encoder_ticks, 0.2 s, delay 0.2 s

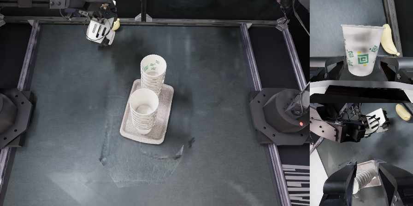R joints -44 19 -32 37 79 -4, 280 -4 332, -15 67 -72, 73 -42 -54, 29. L joints 33 19 7 20 63 -138, 295 132 81, 27 13 -96, 93 -28 22, 56. Camera -244 0 711, 40 -5 -92, -2 -100 5
1545,2266,1686,2470,2946,2002,29,2426,2270,2123,2281,2760,478,56

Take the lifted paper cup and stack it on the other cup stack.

1548,2267,1684,2472,2947,2000,30,2321,2234,2109,2412,2803,525,46
